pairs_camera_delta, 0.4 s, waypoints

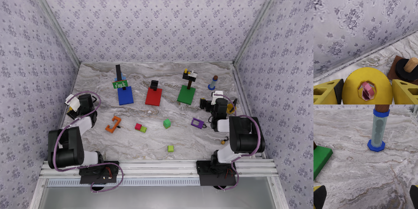R 334 -29 1041, 9 -54 83, 100 5 -8, 93. L -469 20 975, -77 -17 62, 52 -73 44, 53. Camera 957, -1 -50 -86

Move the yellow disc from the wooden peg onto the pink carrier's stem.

R: position x=+0 y=+0 z=+0 rotation rx=+0.1 ry=+0.0 rz=+0.1 | L: position x=+0 y=+5 z=+6 rotation rx=-0.2 ry=+0.1 rz=-0.2 grip=-12
